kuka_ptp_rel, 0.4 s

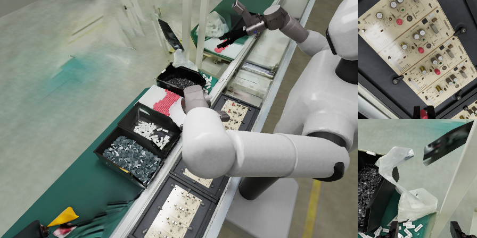R joints -7 58 22 -122 67 62 -3, 468 -334 236, 77 24 -59, 28 -96 -3, 70. L joints -118 36 138 -110 -27 21 -64, 319 202 72, -17 13 -98, -81 54 21, 9. Camera 180 570 829, 30 -51 -81, -86 -51 0

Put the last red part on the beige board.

R: GRIP(70.2)
L: PTP_REL {A1 1.90, A2 13.74, A3 0.70, A4 -5.75, A5 4.42, A6 6.59, A7 0.40}
L: GRIP(5.1)
